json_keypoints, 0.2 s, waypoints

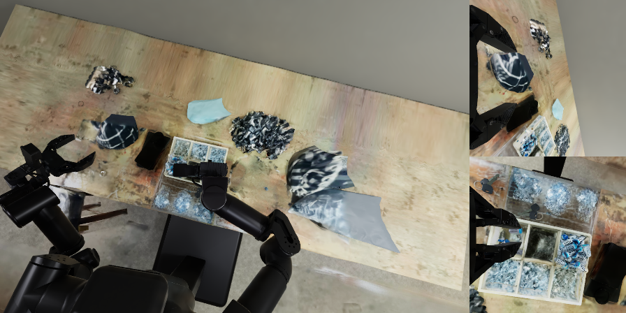R 383 -27 51, -4 15 -99, 97 23 -1, 30. L 382 438 161, 76 -31 -57, -38 -92 -1, 103. Camera 327 -162 1086, 16 5 -99, 26 -97 0
{"right": {"points": [388.4, -44.5, 169.9, 358.8, -32.3, 51.6, 407.3, -21.0, 51.1]}, "left": {"points": [291.0, 475.1, 229.5, 358.8, 381.4, 160.1, 405.9, 495.0, 161.8]}}

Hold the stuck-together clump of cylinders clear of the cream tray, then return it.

{"right": {"points": [390.2, -45.3, 161.9, 362.2, -34.1, 43.1, 410.0, -22.9, 43.1]}, "left": {"points": [289.3, 475.2, 228.7, 356.2, 381.8, 158.2, 403.7, 495.2, 160.2]}}
